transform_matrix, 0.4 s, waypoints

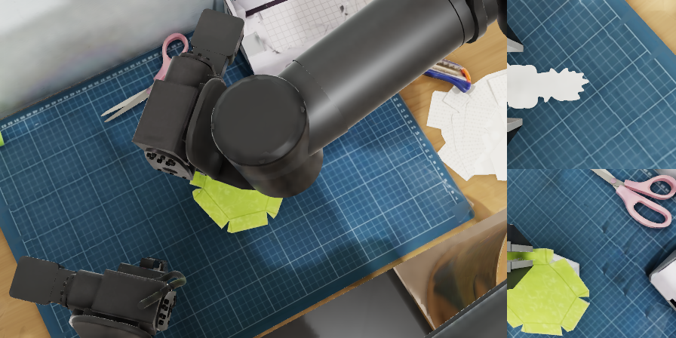R 352 8 126, 1 0 -100, -74 -67 -1, 9. L 241 156 37, 0 0 -100, 73 -68 0, 65. Camera 172 37 836, 19 -11 -98, -51 -86 0
right matrix: 0.668 -0.744 0.006 0.352 -0.744 -0.668 0.001 0.008 0.003 -0.005 -1.000 0.126; gripper: 0.009
left matrix: 0.682 0.732 -0.001 0.241 0.732 -0.682 0.004 0.156 0.002 -0.004 -1.000 0.037; gripper: 0.065

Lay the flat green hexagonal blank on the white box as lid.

right matrix: 0.668 -0.744 0.000 0.355 -0.744 -0.668 0.000 0.013 0.000 0.000 -1.000 0.112; gripper: 0.000
left matrix: 0.682 0.732 -0.001 0.241 0.732 -0.682 0.004 0.156 0.003 -0.004 -1.000 0.037
